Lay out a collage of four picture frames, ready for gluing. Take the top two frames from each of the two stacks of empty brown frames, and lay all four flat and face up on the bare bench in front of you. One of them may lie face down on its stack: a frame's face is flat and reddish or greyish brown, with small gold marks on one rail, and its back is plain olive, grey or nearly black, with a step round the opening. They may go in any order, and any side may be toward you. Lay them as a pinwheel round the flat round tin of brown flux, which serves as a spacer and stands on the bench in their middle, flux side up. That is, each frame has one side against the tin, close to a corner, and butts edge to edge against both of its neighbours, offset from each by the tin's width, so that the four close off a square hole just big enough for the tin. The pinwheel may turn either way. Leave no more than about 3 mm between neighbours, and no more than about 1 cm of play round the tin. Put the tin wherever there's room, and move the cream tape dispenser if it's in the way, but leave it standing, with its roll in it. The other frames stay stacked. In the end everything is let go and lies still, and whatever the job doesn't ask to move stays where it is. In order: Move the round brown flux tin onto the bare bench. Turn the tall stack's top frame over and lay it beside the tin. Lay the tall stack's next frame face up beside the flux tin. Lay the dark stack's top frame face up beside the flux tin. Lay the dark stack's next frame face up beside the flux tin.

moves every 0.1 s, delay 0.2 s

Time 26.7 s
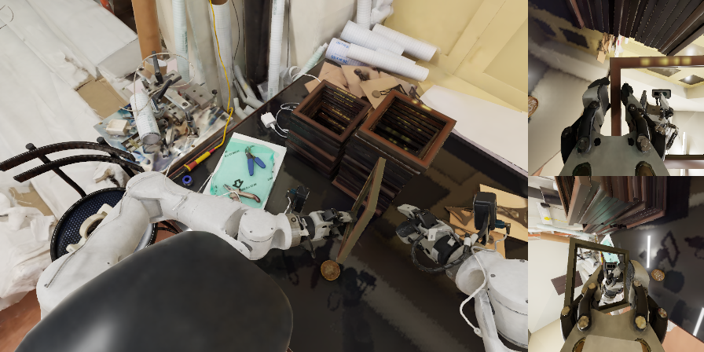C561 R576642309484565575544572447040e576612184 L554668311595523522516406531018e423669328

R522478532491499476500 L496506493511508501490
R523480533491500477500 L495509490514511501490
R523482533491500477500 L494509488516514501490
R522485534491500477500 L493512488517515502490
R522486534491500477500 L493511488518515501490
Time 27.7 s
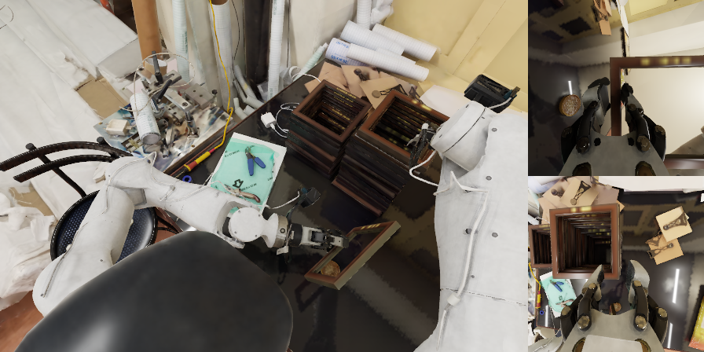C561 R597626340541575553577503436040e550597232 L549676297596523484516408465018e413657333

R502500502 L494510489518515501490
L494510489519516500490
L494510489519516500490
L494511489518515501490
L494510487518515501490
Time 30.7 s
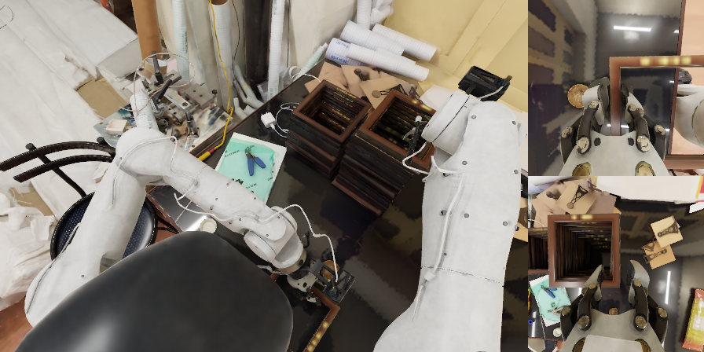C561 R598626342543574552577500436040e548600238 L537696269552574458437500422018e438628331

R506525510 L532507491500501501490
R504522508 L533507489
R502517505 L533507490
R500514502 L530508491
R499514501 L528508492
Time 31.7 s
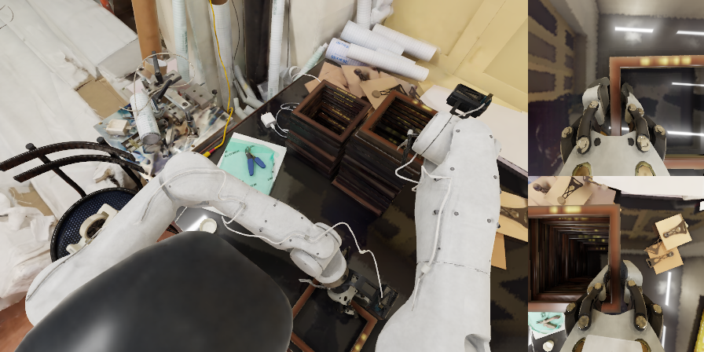C561 R602640346543574551577500436018e551605240 L560705264551575458436500423018e458634321

R496477498500500500482 L499502507
R495469496 L500501504
R495468493
R497481496 L500501500500500500523
R499491499 L500501500500500500523
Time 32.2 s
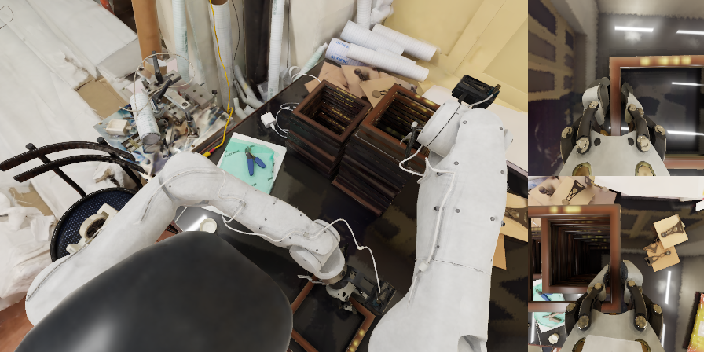C561 R599630344543575551577500436018e549603240 L560705266551575458436500423020e458635321

L500501499500500500518
L500501500
L500500500
hold
hold
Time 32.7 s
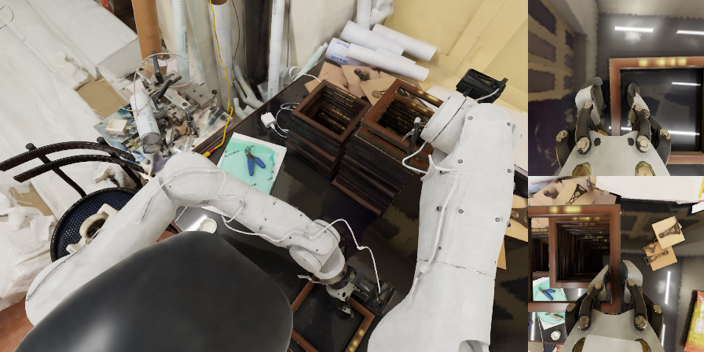C561 R599629343543574551577500436018e548602240 L560706266551575458436500423039e457634322

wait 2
L500489500
L500478500
L501470500
L500469500
L500481499
L500492499
hold
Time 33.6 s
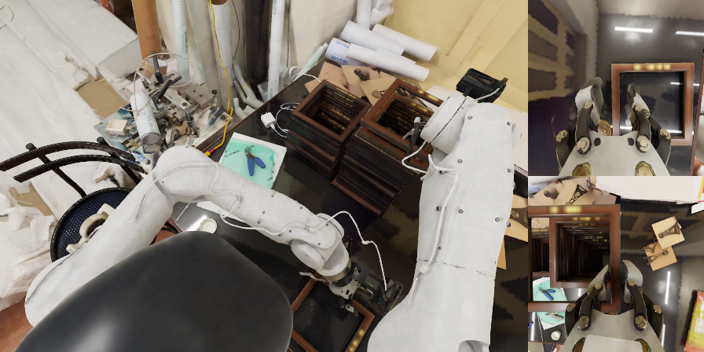C561 R599628343543574551577500436018e548602240 L560695266551575458437500423039e456630322

hold
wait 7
L498496510500497500500
L495493519500493500500
L492488536500488500500
L488484544500486500500
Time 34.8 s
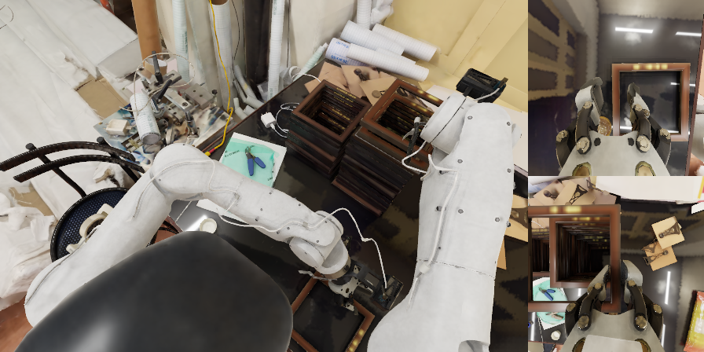C561 R599628343543574551577500436018e548602240 L559693269553575460440500420039e452628324

L487480554501483499500
L485479556501482499500
L484479558500481499500
L484479558500481499500
L484479558500481500500
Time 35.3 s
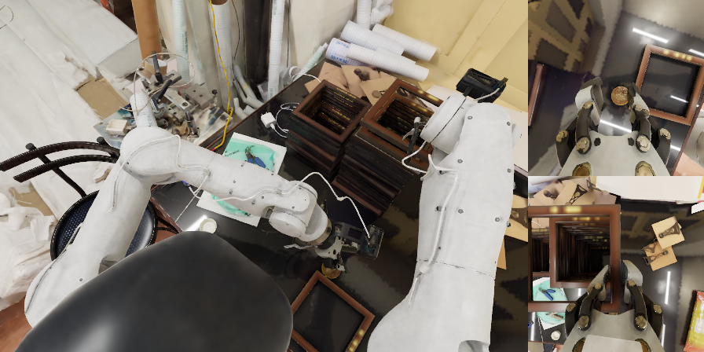C561 R599628343543574551577500436018e548602240 L551683299563575480470500405039e436622330

L485479557500481500500
L485478558501481499500
L484479558501482499500
L484479558500481499500
L485480560500480499500
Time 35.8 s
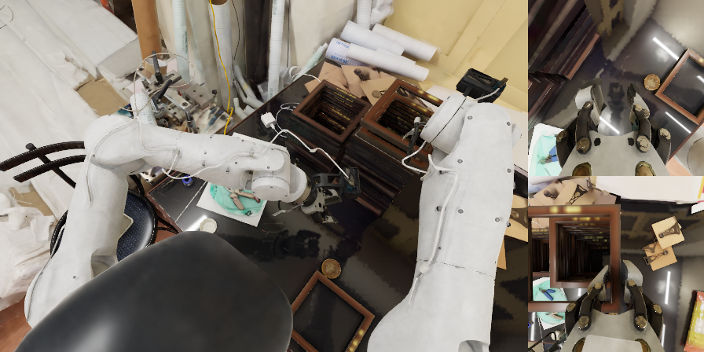C561 R599628343543574551577500436018e548602240 L543673325567574500500500400039e423619333

L485481561501481500500
L485482562501481500500
L486482562500480499500
L487483562500480500500
R497500491 L488484563500480500500
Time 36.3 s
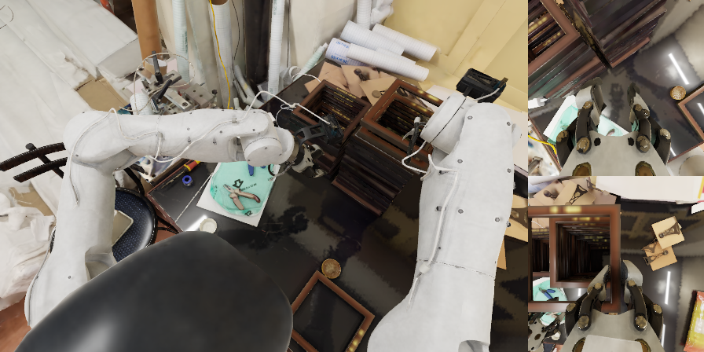C561 R599628343543574551577500436018e549601237 L535663355563574523534500406039e418616332

R494501482 L489485563500480499500
R488500467 L489487563500481500500
R483499458 L490487563501481500500
R479499450 L492487561501481500500
R478499447 L492490558500482500500
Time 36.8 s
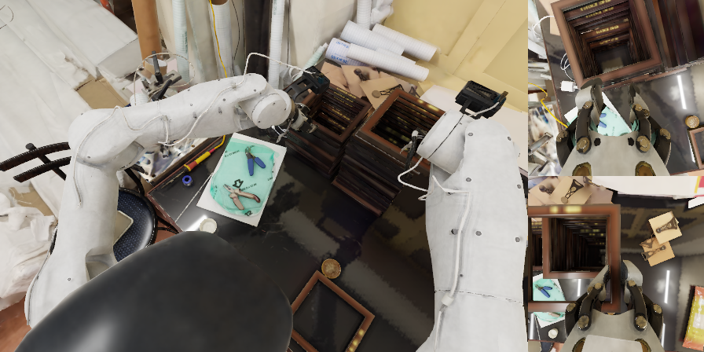C561 R596629332544574551576499435018e553594223 L530656387553574543563500423039e424614331

R477500446e516493440 L494494546500485500500
R478500446e514499442 L495496535500489500500
R480506447 L497499518500495500500
R484510446 L498501507
R490519447 L499502502
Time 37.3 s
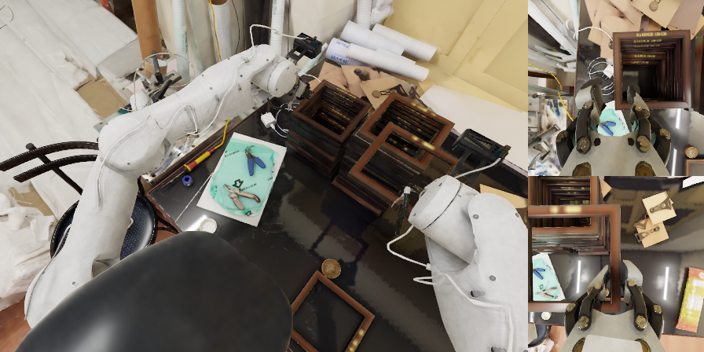C561 R586631304543574551577500436018e560590194 L527651407542573553579499438039e435615329

R494526450500499501490 L499502501
R500535456 L500503501
R505540461e508526459 L500503501
R510546468e508528466 L500501500
R514549473 L500500500
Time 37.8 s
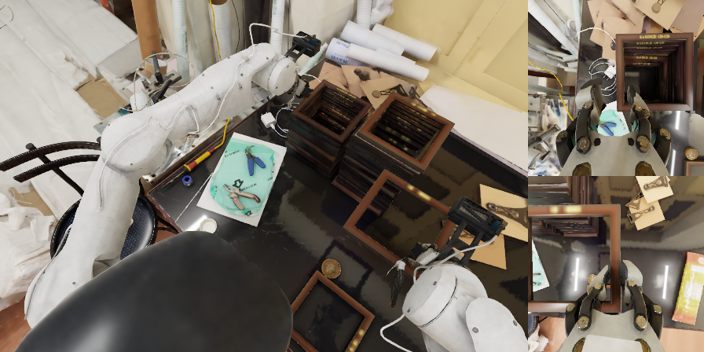C561 R585645280543574551577500436018e566600171 L527652407542573553579499438039e436615329

R516552477
R516553480
R515550483
R514547484
R510536488
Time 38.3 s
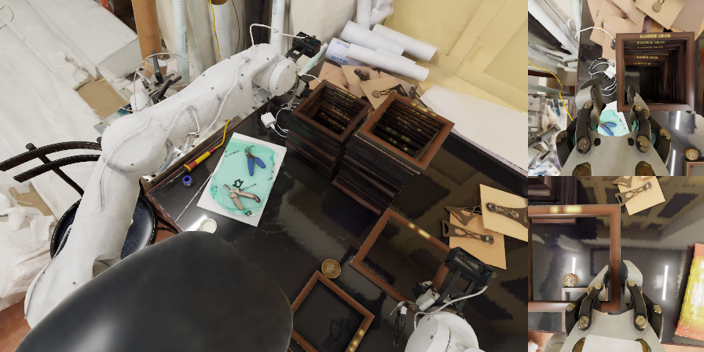C561 R594670269543574551577499436018e570615159 L527652407542573553579500438039e436615329

R507527491
R504513496
R500505499
hold
hold
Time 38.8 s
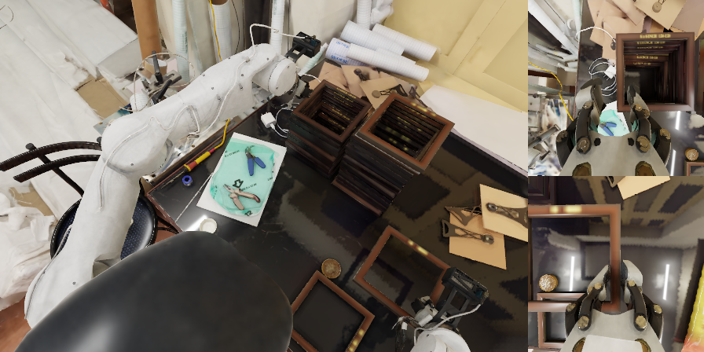C561 R597682265543575551577500436018e572625156 L527652407542573553579500438039e437615328

hold
R497511501 L504506502
R495523502 L509513505
R492534501 L512521505499500501500
R491537502 L511524505
R491536501499499500490 L508521504
R491535501 L504517503499500501500
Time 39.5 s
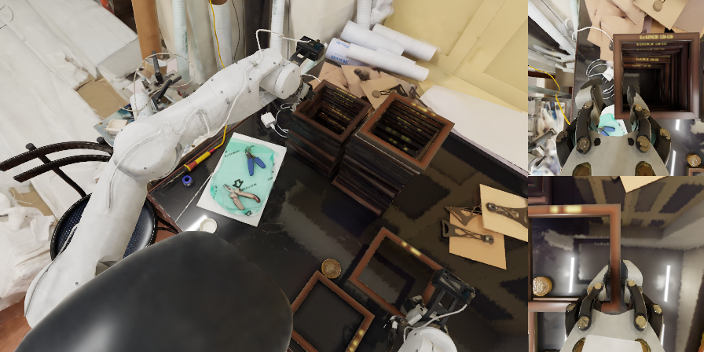C561 R596692267543574552577500436018e574627157 L531658409542574553579500438039e441618328

R494529500 L502515501
R496524499 L501515500
R497514498 L500510500499500500460
R495508498 L499504500499499500460
R493503499 L499501501500500500475
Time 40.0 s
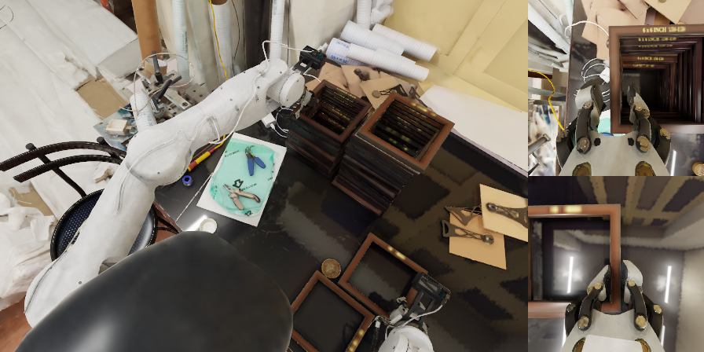C561 R593705267543574552578499437018e576630161 L533665409541574552579500438026e445622327

R492502499 L500501500500500500482
R495501500 L499489499500500500482
R497501500e500491503 L498478497500500500482
R499501500500500500522e499490504 L496470495
R500500499500500500522 L494470493
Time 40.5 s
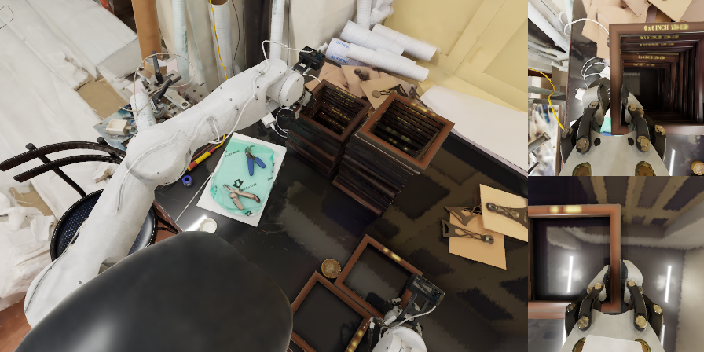C561 R591705267543574552577500437020e577630162 L532660409541575552579500439018e444620327

R500501499500500501517 L496482496
L499493499
R500489500
R501477500
R501470501
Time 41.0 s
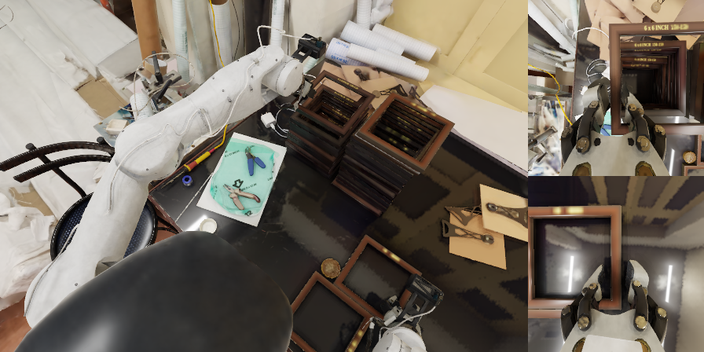C561 R590703267542575551578500437038e576627161 L530654408541574553579499439018e442616327

R501470501e492482495
R500482500e495485499
R501493500
hold
hold
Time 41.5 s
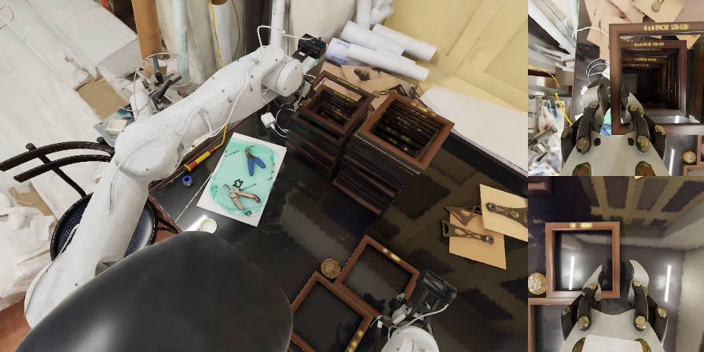C561 R591694267543574552577500437038e573623159 L530654407541574553579499439018e440616327

hold
R506493497500499500500 L491499495500504500490
R514485494501498499500 L481498491500508500490
R528471491502497498500 L467494487500513500490
R535463488502496499500 L460493481500517500490
R543455485502496497500 L454496475501520500490
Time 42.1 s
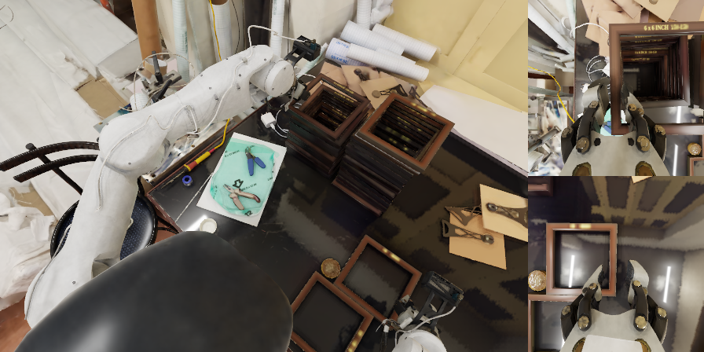C561 R594690265539574554581501441038e570620155 L523654404547575547571499430018e428615329

R545454483502496497500 L454500469501523500490
R543456483502496498500 L461505463500525500490
R540458484502497499500 L467509461500524500490
R532468488502498499500 L477515456500524500490
R525475491502498499500 L484519454500524499490
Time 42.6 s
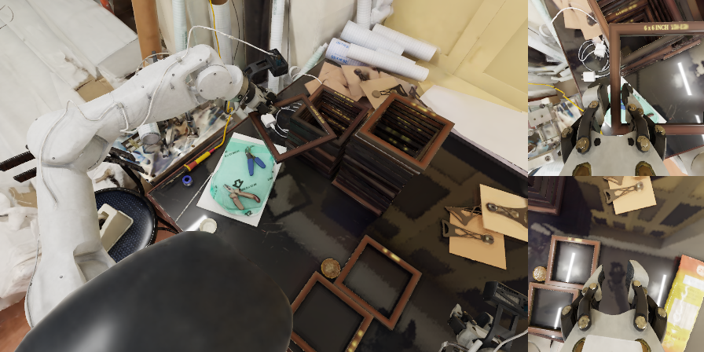C561 R615667257535572561587500450038e562614148 L502656385563575521532500405018e398617330

R512487495 L495525451500524499490
R506494498 L501530449500524500490
L507533447500523501490
L509534449499522500490
L511535448499522500490
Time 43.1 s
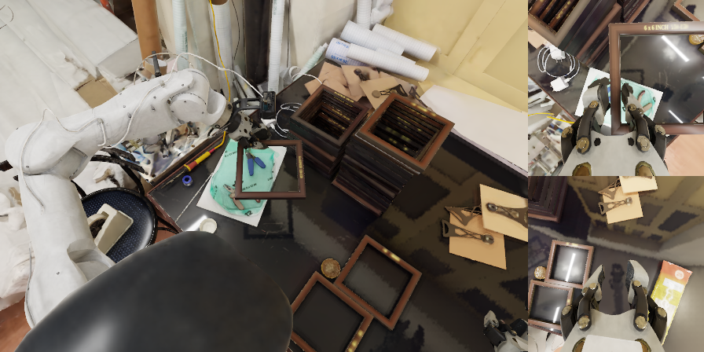C561 R620662256534571562587500451038e561613148 L501669359566575493489501401018e389622329

L511535449499521501490
L511535447499522501490
L511534448500522500490
L510532452499520500490
L509528456499518500490
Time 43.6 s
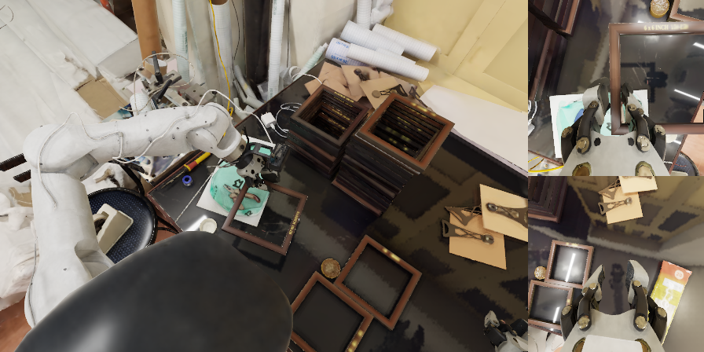C561 R620662256534571562587500451038e561613148 L506685336559575471455501411018e393626331

L508520467499513500490
L506514474499510500490
L504507487500505500490
L502502495
hold
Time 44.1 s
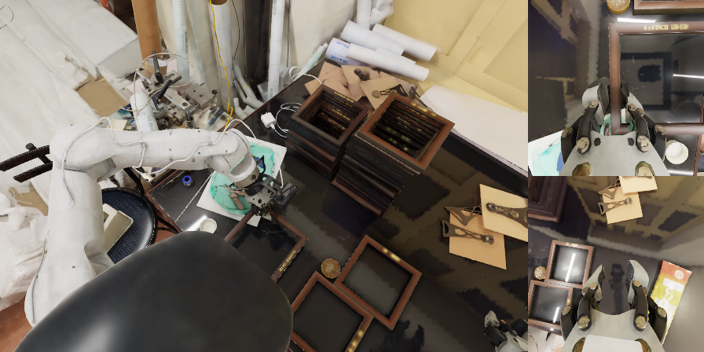C561 R620662256534571562587500451038e561613148 L509695321551575458437500423018e401630334

hold
L509503494
L516507488
L521510483
L524510483
L521511485499501500490
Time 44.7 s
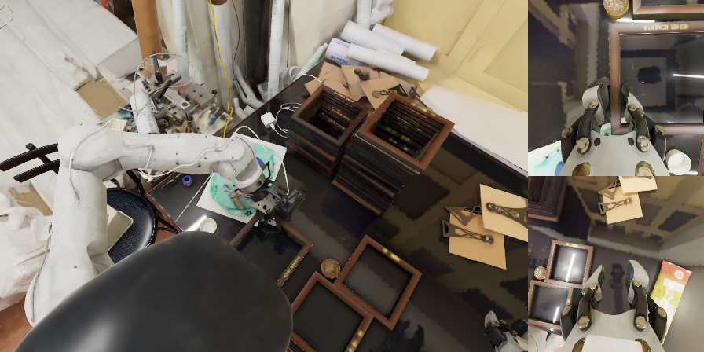C561 R620662256534571562587500451038e561613148 L514698317551575458437500422018e405631335

L517512488
L510514495
L504514498
L504509501
L506504501
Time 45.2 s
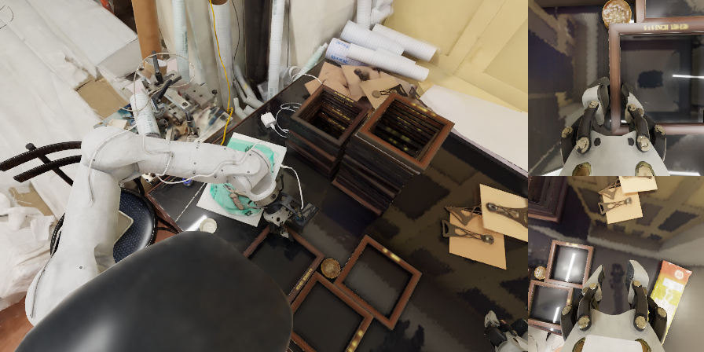C561 R620662256534571562587500451038e561613148 L521704312550575457436499423018e414633336

L507501501
L507500501
L505500501
L503499500
L501499500500500500522
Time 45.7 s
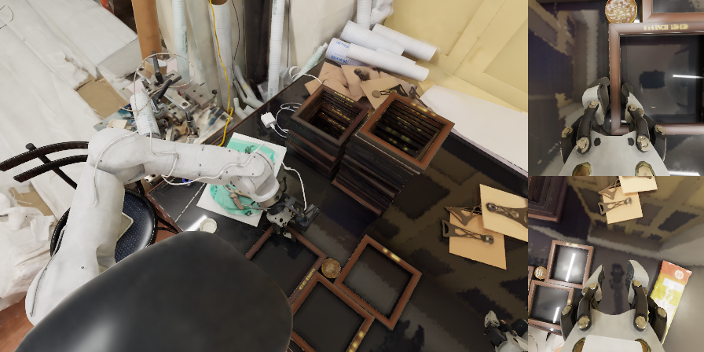C561 R620662256534571562587500451038e561613148 L524705313550575457436499423018e416634336

L501499500500500500522
L501499500500500500518
hold
hold
hold
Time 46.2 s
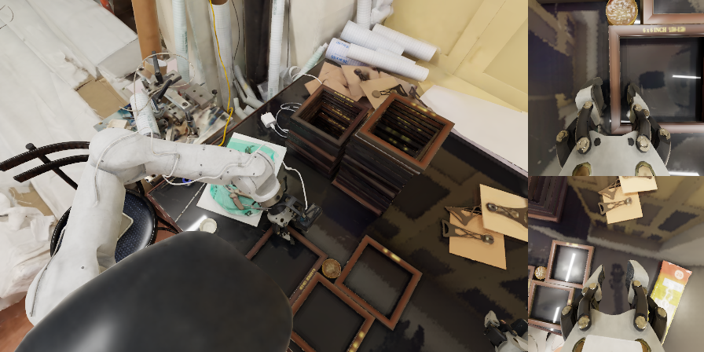C561 R620662256534571562587500451038e561613148 L524705312550575457436499423039e416634336

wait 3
L500489500
L500478500
L501471500
L500471500
L500483500
L500495501
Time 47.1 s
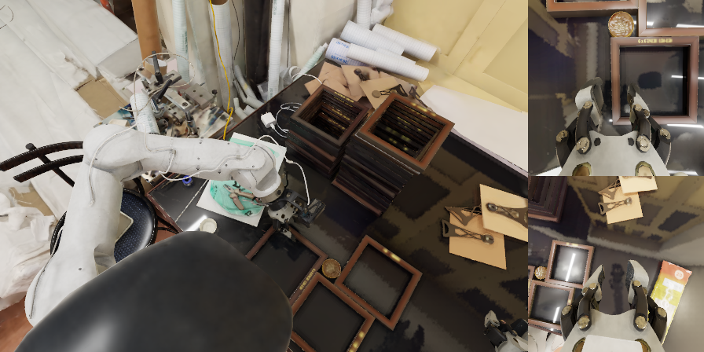C561 R620662256534571562587500451038e561613148 L524695312550575457437498423039e415630335

hold
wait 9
L500495506500496500500
L501491512500493500500
L502483523500488499500
L503479529500484499500
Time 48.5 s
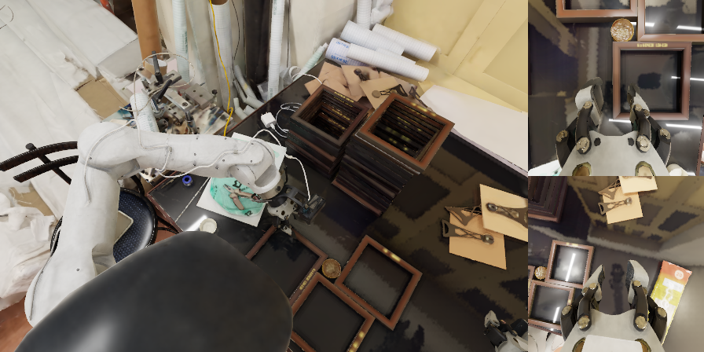C561 R620662256534571562587500451038e561613148 L524692315552575460440498420039e413628335

L503473538501480500500
L503468541501478500500
L504466545501477499500
L504466547501476499500
L504468548501476499500
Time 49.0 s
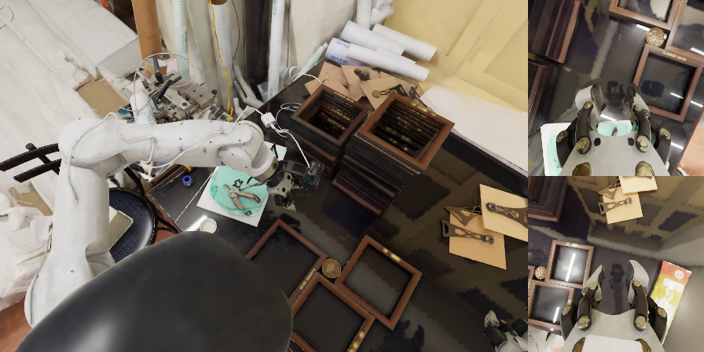C561 R620662256534571562587500451038e561613148 L525679336563576484477498403039e408623334

L504469548501476499500
L503472549501476499500
L504473548501476499500
L504476549501476499500
L504478549501476499500
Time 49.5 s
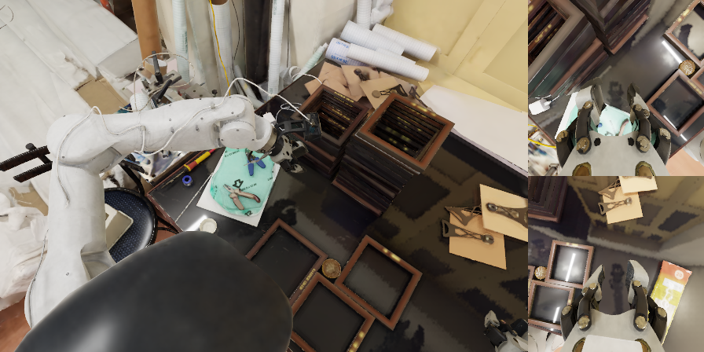C561 R620662256534571562587500451038e561613148 L526666361564575514521499402039e410618333

L504480550500476499500
L504482551500476500500
L503486553500476500500
L503487552501476500500
L502491547500479500500
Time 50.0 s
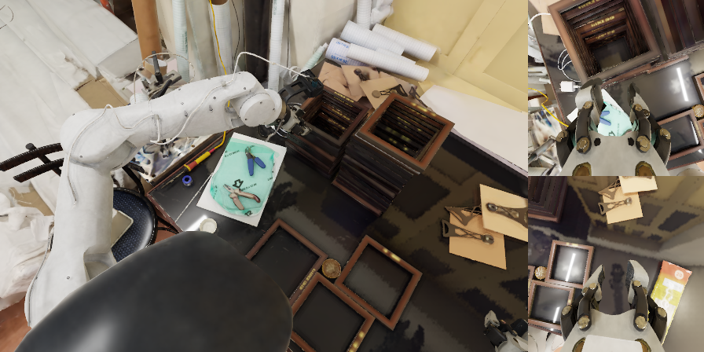C561 R620662256534571562587500451038e561613148 L527658385555575538557500418039e419615332

L502493540500482499500
L500495531500486499500
L501497522500490500500
L501499511500494500500
L500500504
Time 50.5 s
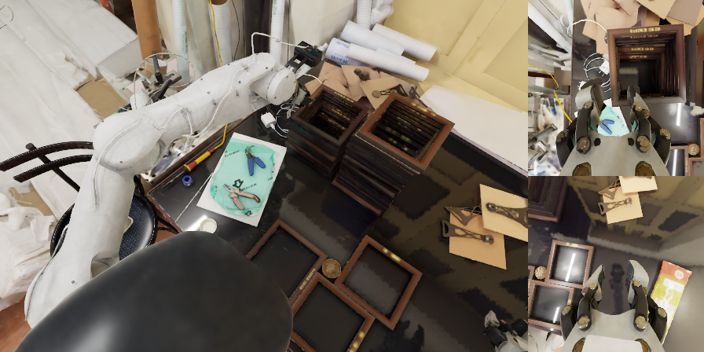C561 R620662256534571562587500451038e561613148 L528655404541574553579500438039e433615329

hold
hold
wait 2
L504507503
L508514506
L509522507
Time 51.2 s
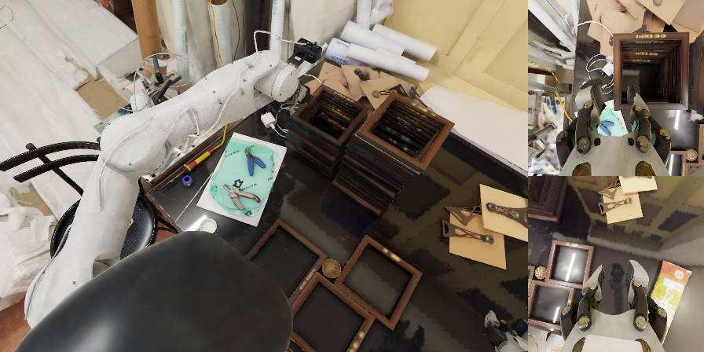C561 R620662256534571562587500451038e561613148 L529656405541574553580500440039e437617329

L509524508
L506521506
L504516503
L502513502
L501513501
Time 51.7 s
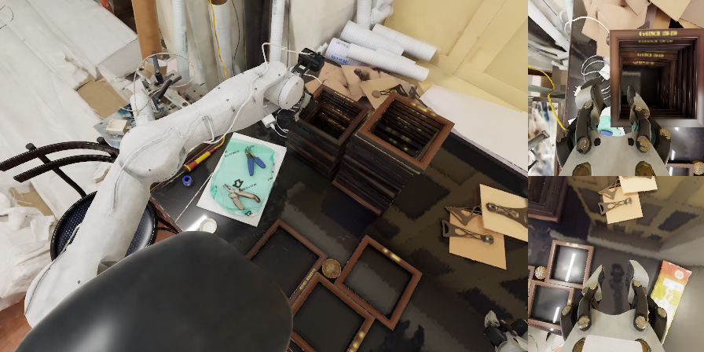C561 R620662256534571562587500451038e561613148 L532665408541574553580500440039e442621328

L501508500500500500460
L500503499500500500460
L500500500500500500474
L500500500500500500483
L500500500500500500483
